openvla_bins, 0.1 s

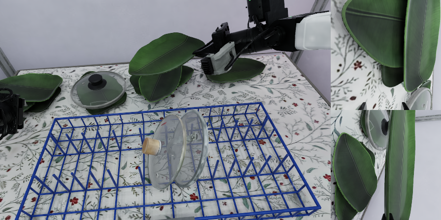R 87 -157 561, -83 5 55, -37 -79 -49, 2. L -417 6 598, -13 -4 99, 7 -100 -3, 36. Camera 486, -3 -68 -73

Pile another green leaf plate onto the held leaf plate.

128 128 128 128 128 128 0 129 125 133 132 125 124 98
